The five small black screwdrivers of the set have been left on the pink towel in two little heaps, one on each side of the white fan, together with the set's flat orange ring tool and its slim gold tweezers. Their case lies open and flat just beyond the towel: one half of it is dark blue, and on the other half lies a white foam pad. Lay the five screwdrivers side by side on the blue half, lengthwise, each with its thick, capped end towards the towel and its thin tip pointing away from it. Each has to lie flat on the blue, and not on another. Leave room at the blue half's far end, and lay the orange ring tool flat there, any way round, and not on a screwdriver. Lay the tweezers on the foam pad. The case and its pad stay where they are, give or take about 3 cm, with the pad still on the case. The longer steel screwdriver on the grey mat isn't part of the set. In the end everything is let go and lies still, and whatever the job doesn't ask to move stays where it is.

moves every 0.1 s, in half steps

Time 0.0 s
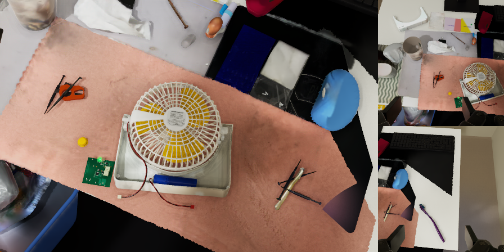C569 R612620267515589543595498470088e548569131 L444619324516589542595498468088e409570178

R485520509496484501460
R470540517490470504460
R454562528488460504460
R445576535487458506460
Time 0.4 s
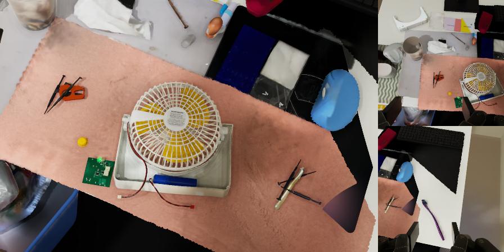C569 R608625268510591540598497482048e552568132 L444619324516589542595498468088e409570178

R444580542489460506474
R445582546488462504482
R447580545488464504500
R446578543490464504500
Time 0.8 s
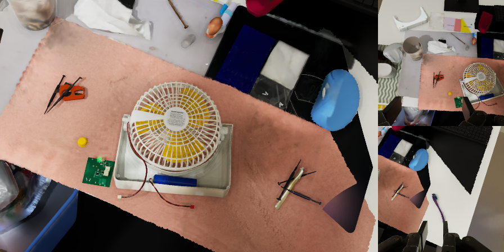C569 R600637273503594535600497501026e561561137 L444619324516589542595498468088e409570178

R446578543490464504500
R444580544490464504500
R444578542490464504500
R442580544490464504500
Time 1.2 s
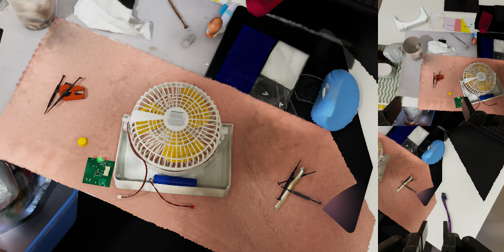C569 R592648278498595530598496520026e568554146 L444619324516589542595498468088e409570178

R442580544490464504500
R442580544490466504500
R444580544490466502500
R445578546488466502500
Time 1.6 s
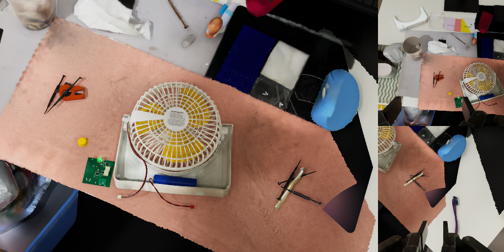C569 R584660282494597524593497537026e574548159 L444619324516589542595498468088e409570178

R447574547488466500500
R448574551490466500500
R448576553490466500500
R450578553489466498500
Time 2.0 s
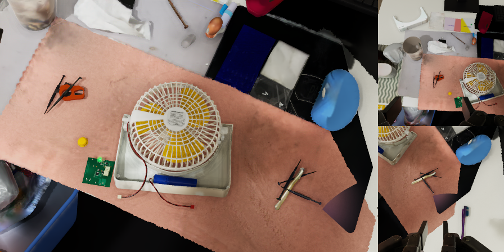C569 R576671286492598517584498554026e576543175 L444619324516589542595498468088e409570178

R450580553489466498500
R448580553489466496500
R450580553491468495500
R450582553491468495500
